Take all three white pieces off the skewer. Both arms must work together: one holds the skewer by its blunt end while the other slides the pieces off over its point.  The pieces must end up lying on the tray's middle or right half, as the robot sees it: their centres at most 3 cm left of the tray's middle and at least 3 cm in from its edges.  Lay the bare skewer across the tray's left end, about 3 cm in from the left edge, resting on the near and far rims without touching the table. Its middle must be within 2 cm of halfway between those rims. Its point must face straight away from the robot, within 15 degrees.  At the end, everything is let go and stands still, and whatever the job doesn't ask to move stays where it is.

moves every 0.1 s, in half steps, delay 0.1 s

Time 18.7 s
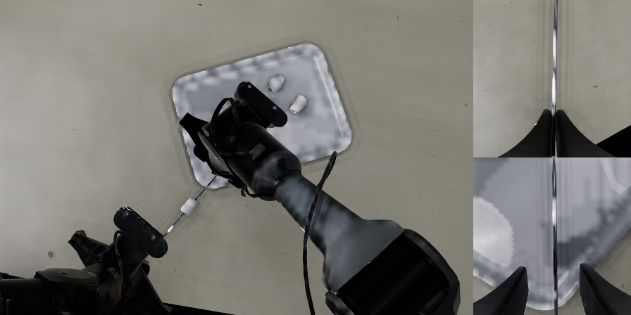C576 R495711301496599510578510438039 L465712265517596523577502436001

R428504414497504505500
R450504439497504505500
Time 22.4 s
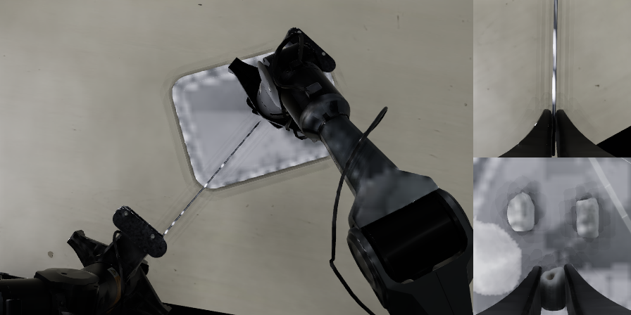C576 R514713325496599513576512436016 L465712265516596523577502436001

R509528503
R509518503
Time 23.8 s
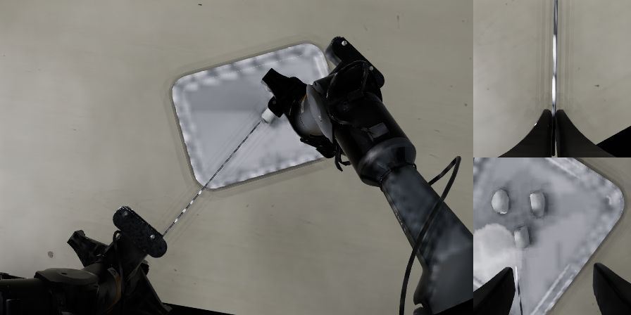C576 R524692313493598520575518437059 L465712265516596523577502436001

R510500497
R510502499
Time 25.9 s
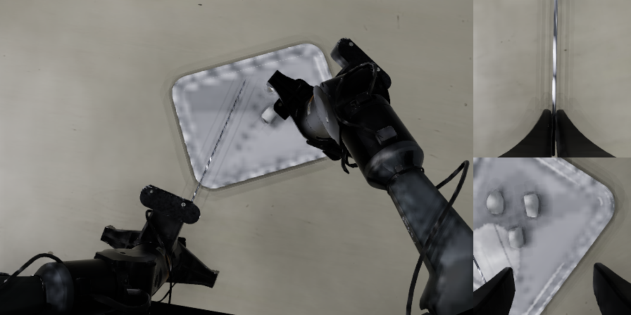C576 R526692313494598520575518437060 L478713273510596526594500465001

L547500558501444504499
L540502551501446504499
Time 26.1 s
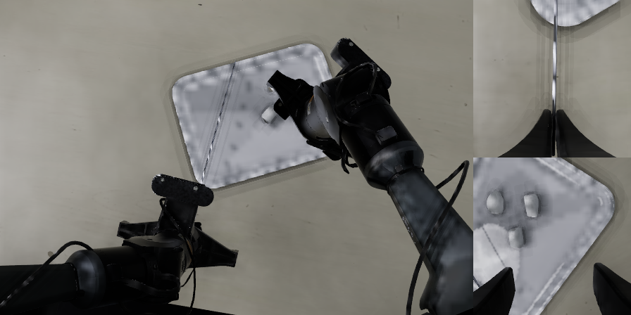C576 R526692313494598520575518437060 L483713278506596527598500478001

L533506544498450502499
L519512532498462502499
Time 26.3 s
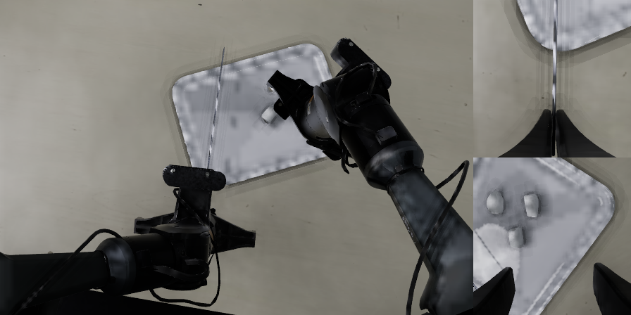C576 R526692313494598520575518437060 L488713282502596528600501491001

L512518525499472504499
L505524518501484504499
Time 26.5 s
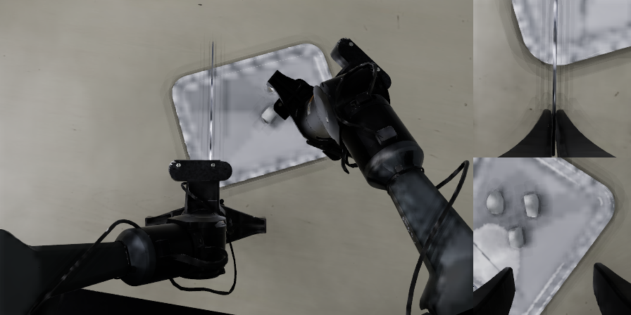C576 R526692313494598520575518437060 L490715284499596527600500501001

L500526514501490504499
L498516510500494502499
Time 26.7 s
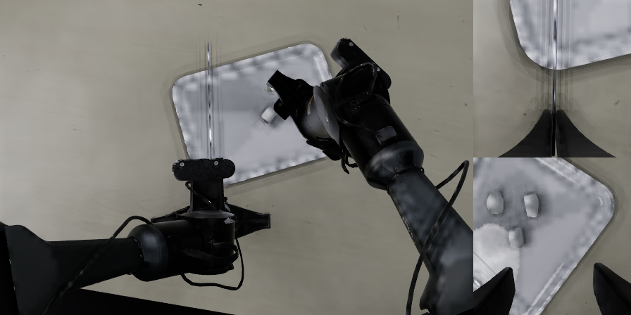C576 R526692313494598520575518437060 L491717284497596527600502504001

L500506510
L501498510
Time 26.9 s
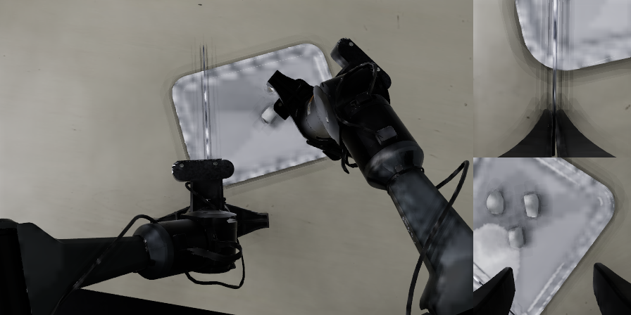C576 R526692313494598520575518437060 L490719284495596526600503505001

L500498510
L499498508
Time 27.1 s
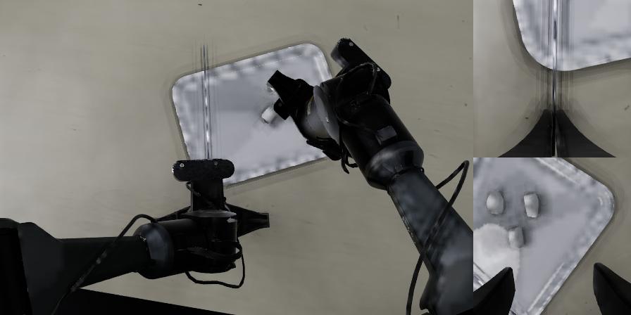C576 R526692313494598520575518437060 L490719285496596526600503506001

L499496508
L499498508
L499498508
L499496508
L499496508
L499496508
L499498508
L499498508
L499498508
L499498506
L499498506
L499498506
L501498504
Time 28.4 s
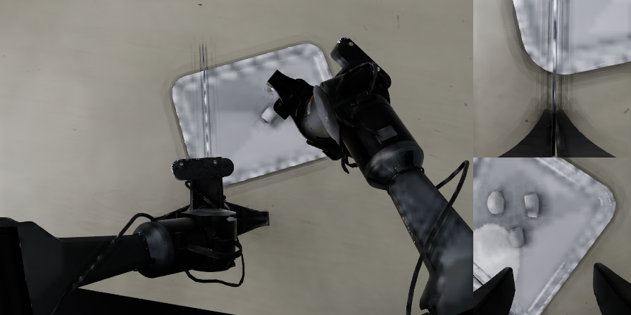C576 R526692313494598520575518437060 L490719285496596526600503506001

L501498504
L501498504
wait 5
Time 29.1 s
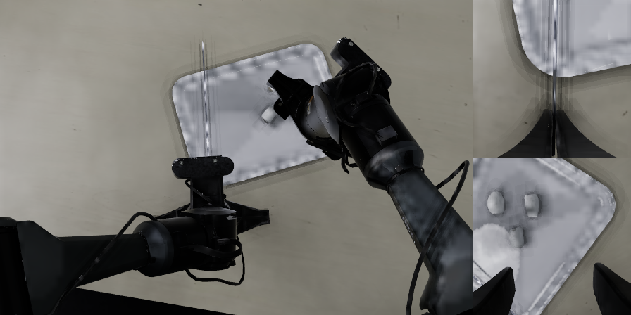C576 R526692313494598520575518437060 L490719286496596527600503506001

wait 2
L500502500
L500504500
L500504500
L500504500
L498504500500498500514
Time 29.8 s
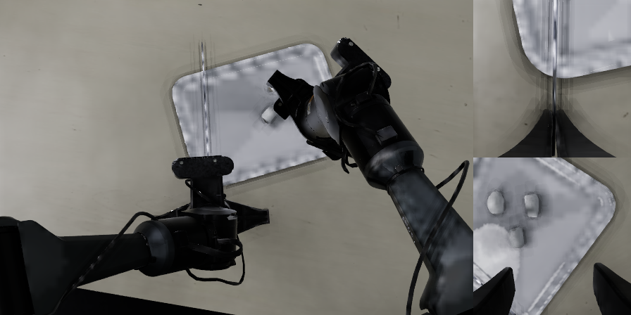C576 R526692313494598520575518437060 L490719286496596527600503507001

L498502500500498500511
L500500498500498500530
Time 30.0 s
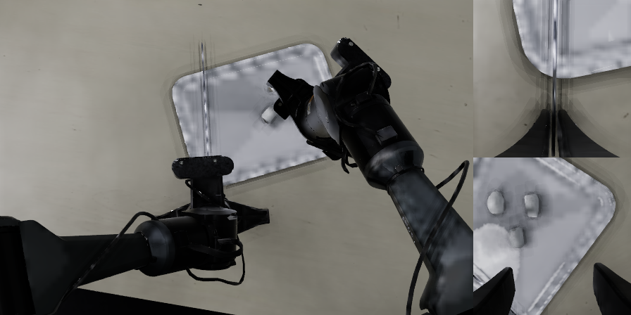C576 R526692313494598520575518437060 L490719286496596527600503507008

L499500496500500500522
L499484494500500500518
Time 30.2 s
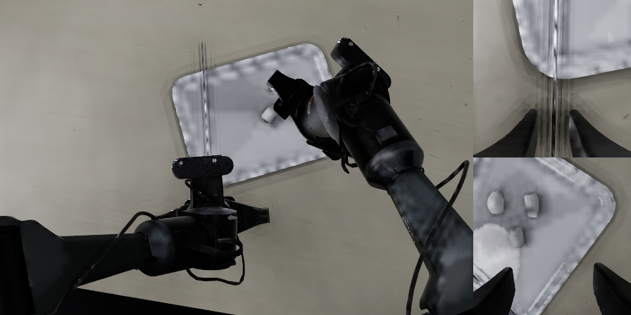C576 R526692313494598520575518437060 L490719286496596527600503508027

L501466492500500500508
L486438488502506500517
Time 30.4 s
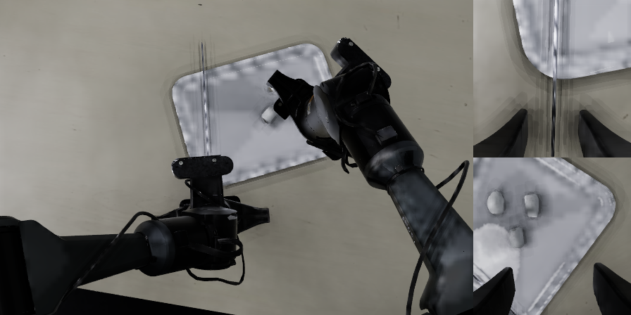C576 R526692313494598520575518437060 L490719286496596527600502508038

L469416482504510501514
L432414480507520503516
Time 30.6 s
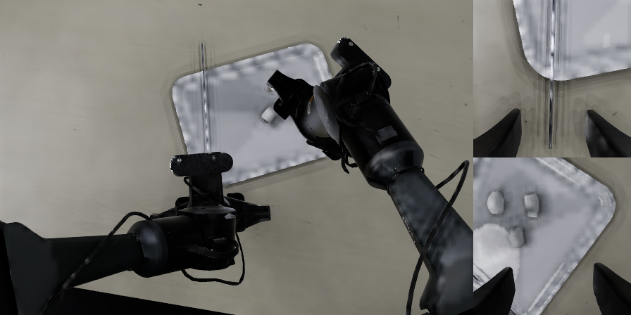C576 R526692313494598520575518437060 L490713286498596529600500507049

L400424481509526505509
L392442484511528506511
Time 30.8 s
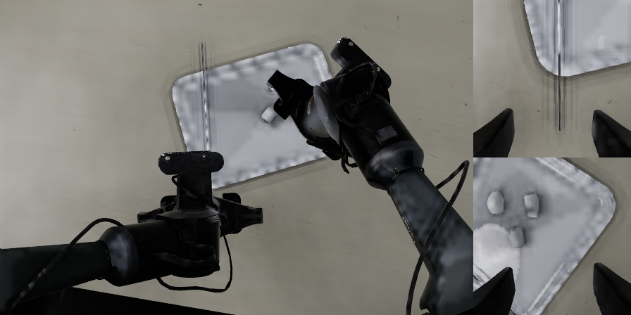C576 R526692313494598520575518437060 L486706285501595531600499502059

L403452490511528506507
L428466495509522507506
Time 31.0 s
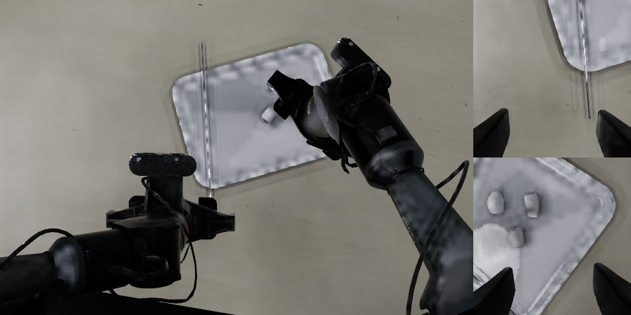C576 R526692313494598520575518437060 L478701284503594534600499495066

L447478496505516505500
L467490497503510506500
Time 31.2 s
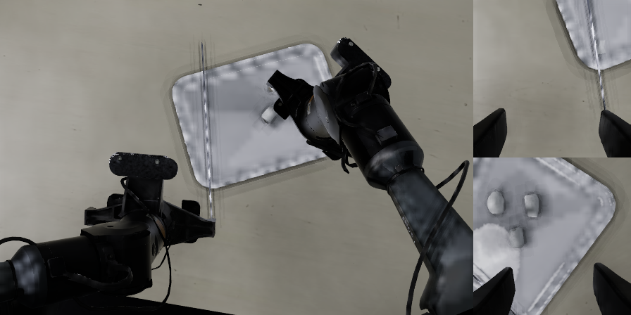C576 R526692313494598520575518437060 L473697284505593536599499489069

L477496497501506506500
L483500496
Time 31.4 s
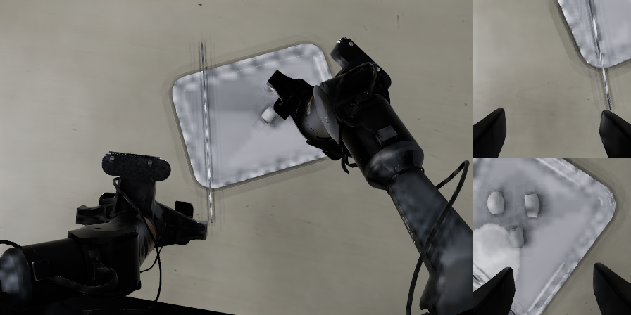C576 R526692313494598520575518437060 L472697284505593536599499487069

L485502496
L485502496
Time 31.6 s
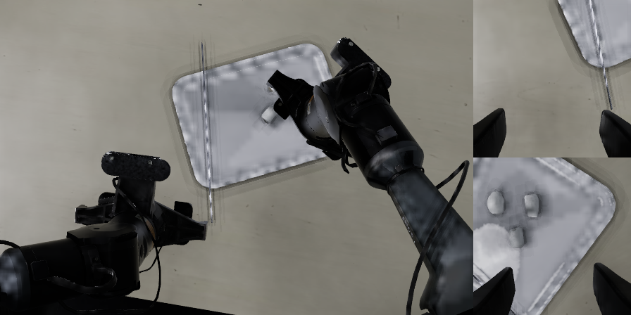C576 R526692313494598520575518437060 L472696284505593536599500487069

L485502496
L485502496
L485502496
L485502496
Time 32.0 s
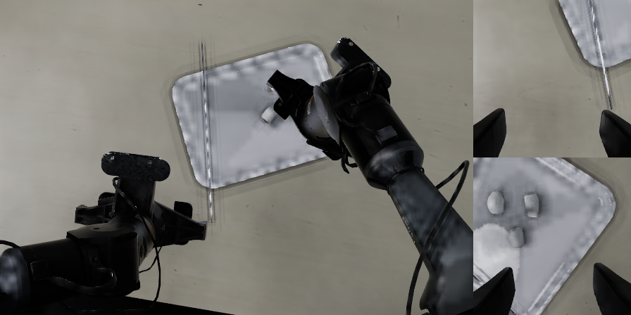C576 R526692313494598520575518437060 L471696284505593536599500487069

L490502498
L494502499
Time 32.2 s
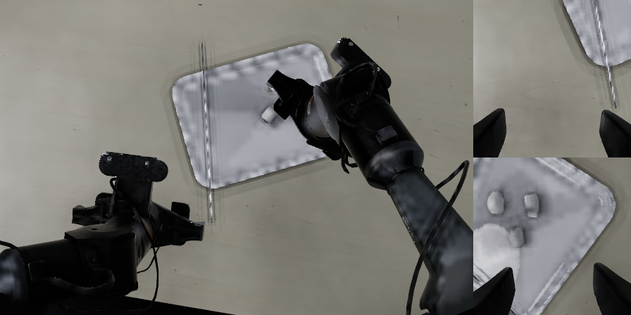C576 R526692313494598520575518437060 L470697284504593536599501487069

hold
hold
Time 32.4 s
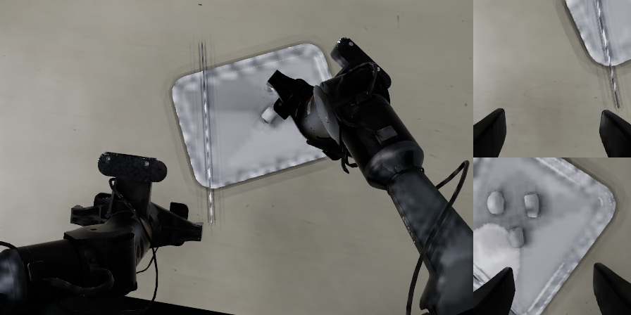C576 R526692313494598520575518437060 L470697284503593536599502486069

hold
hold
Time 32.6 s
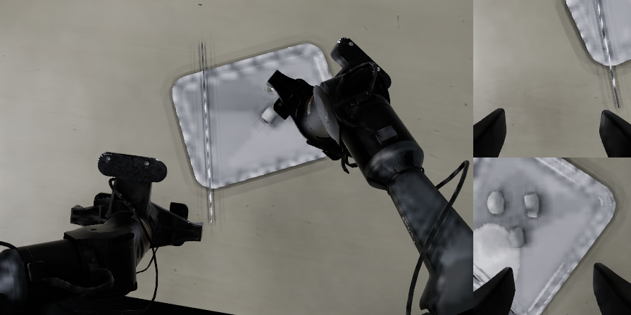C576 R526692313494598520575518437060 L470697284503593536599502486069

hold
hold
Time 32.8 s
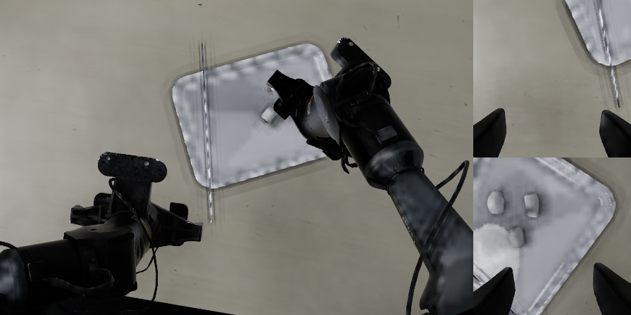C576 R526692313494598520575518437060 L470697284503593536599502486069

hold
hold
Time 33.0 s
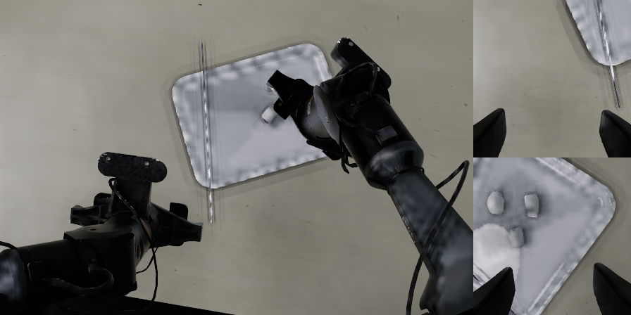C576 R526692313494598520575518437060 L470697284503593536599502486069

hold
hold
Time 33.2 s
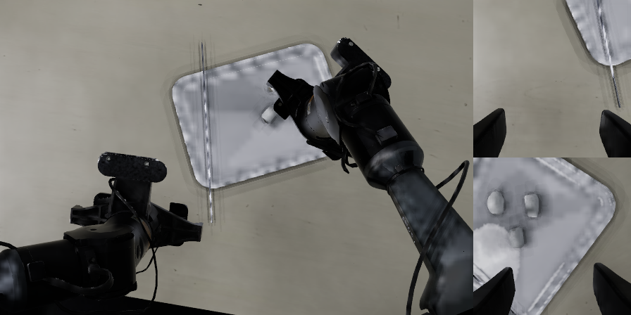C576 R526692313494598520575518437060 L470697284503593536599502486069

hold
hold
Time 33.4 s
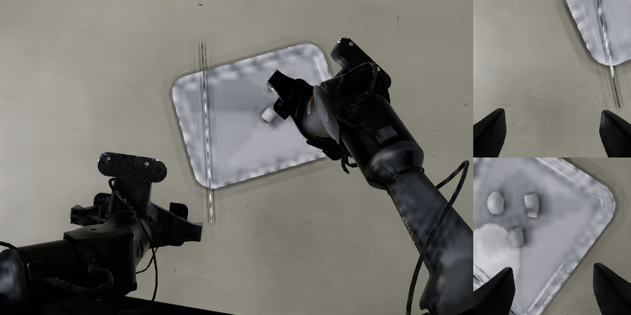C576 R526692313494598520575518437060 L470697284503593536599502486069

done
